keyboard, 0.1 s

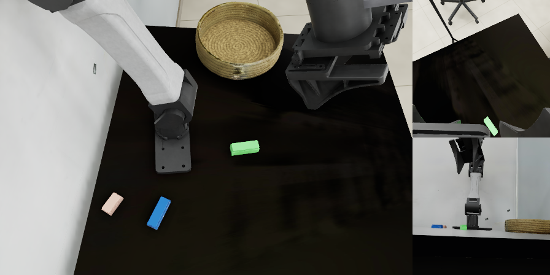R 158 322 245, 46 85 -27, -50 0 -87, 60. Camera 540, 0 89 46, 100 0 0

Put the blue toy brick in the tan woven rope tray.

> a24 f12 s13 i2 e8 j2 x5
